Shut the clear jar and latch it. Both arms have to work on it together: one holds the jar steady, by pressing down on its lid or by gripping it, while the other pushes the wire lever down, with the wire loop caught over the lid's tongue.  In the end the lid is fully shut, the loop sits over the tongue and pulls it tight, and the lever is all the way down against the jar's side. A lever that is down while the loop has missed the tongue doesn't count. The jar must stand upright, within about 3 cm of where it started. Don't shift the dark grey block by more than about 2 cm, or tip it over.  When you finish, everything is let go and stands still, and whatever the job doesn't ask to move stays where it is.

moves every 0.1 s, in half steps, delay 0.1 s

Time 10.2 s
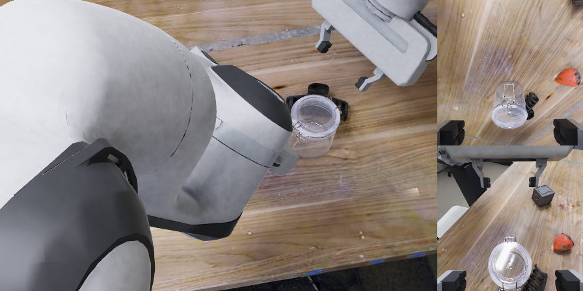C558 R545675396454582466442500581076e566568312 L515679374546582534441500581076e466563282

R501502496 L503502503
R501502496 L503502503
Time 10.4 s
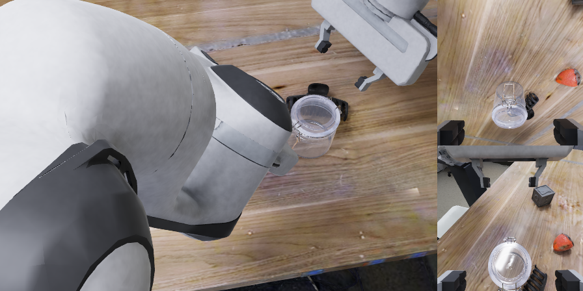C558 R545675395454582466441500581076e566568312 L515679373546582534442500581076e466563282

R501502496 L503502503
R501502496 L503502503
R501502496 L501504502
L501504502
L501504504
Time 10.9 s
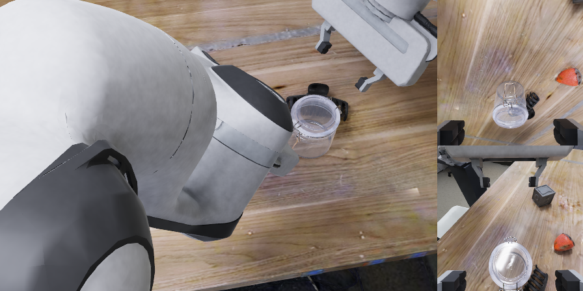C558 R545675395454582466442501581076e566568312 L515679373547582534442500581076e466563282

L501504504
L501504504
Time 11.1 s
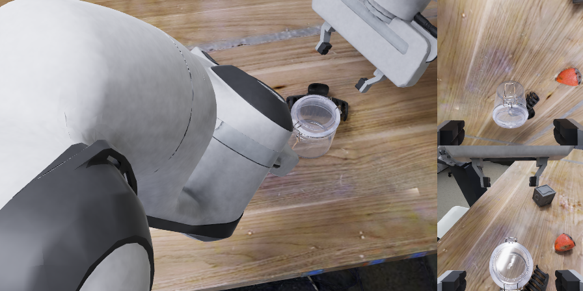C558 R545675395454582466442501581076e566568312 L515679373547582533442500581076e466563282

L501502504
L501502504
L501500504
L501500504
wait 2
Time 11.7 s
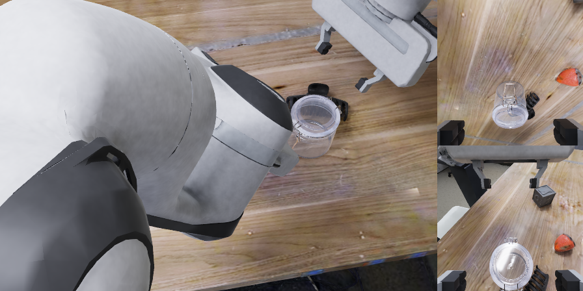C558 R545675395454582466442501581076e566568312 L516679374547582533442500581076e466563282

hold
hold
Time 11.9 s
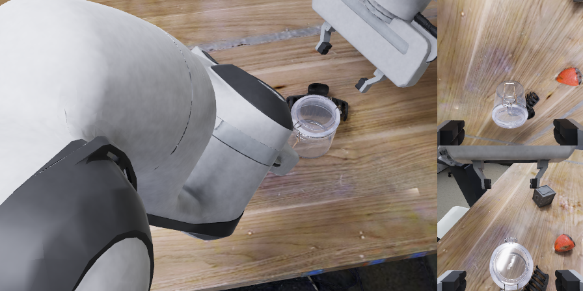C558 R545675395454582466442501581076e566568312 L516679374547582533442500581076e466563282

hold
hold
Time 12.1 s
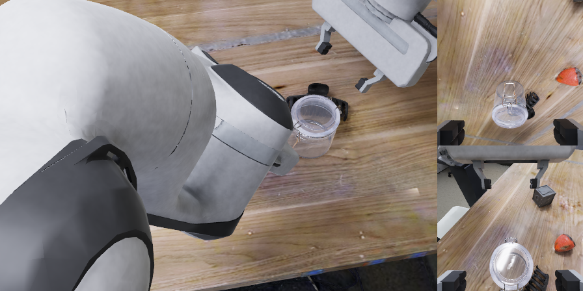C558 R545675395454582466442501581076e566568312 L516679374547582533442500581076e466563282

hold
hold
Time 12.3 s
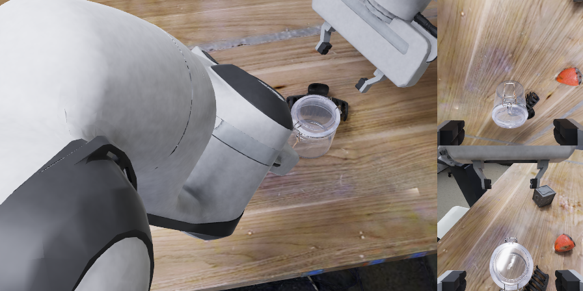C558 R545675395454582466442501581076e566568312 L516679374547582533442500581076e466563282

hold
hold
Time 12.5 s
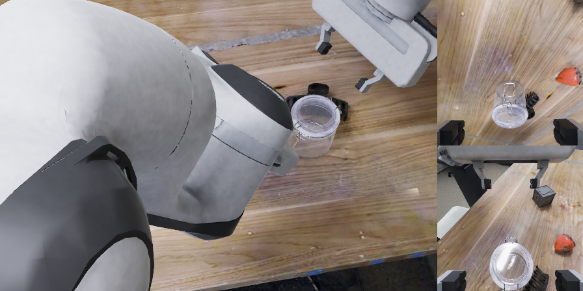C558 R545675395454582466442501581076e566568312 L516679374547582533442500581076e466563282

hold
hold
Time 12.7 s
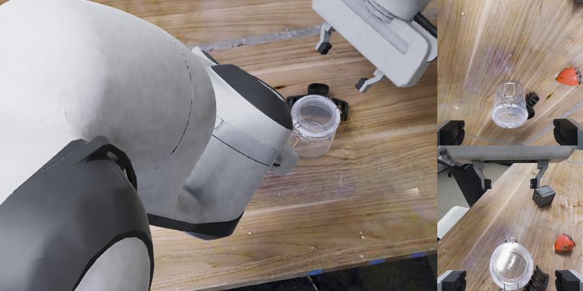C558 R545675395454582466442501581076e566568312 L516679374547582534442500581076e466563282

hold
hold
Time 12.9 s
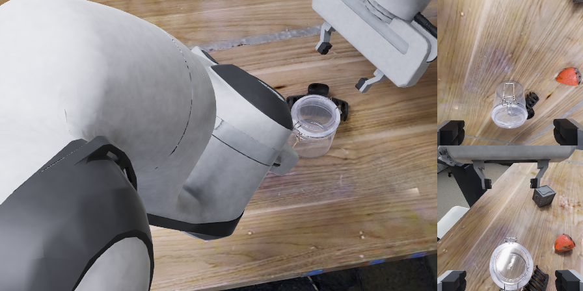C558 R545675395454582466442501581076e566568312 L516679374547582534442500581076e466563282

done
